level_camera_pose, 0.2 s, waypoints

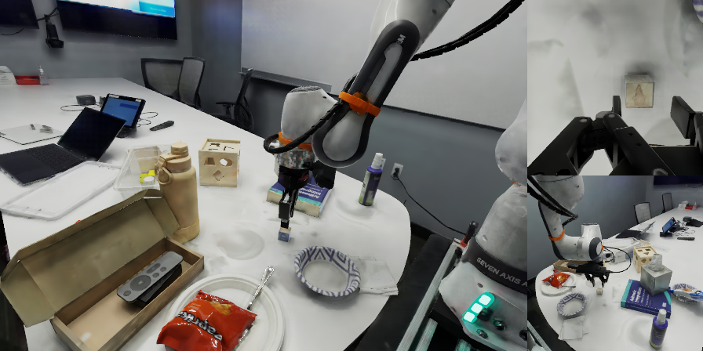R 95 420 582, 1 100 0, -32 0 -95, 51. Camera 489, 3 45 89, 100 -7 0
R524605395501600500468500405051

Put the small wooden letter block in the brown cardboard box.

R525605396500600500471500404052
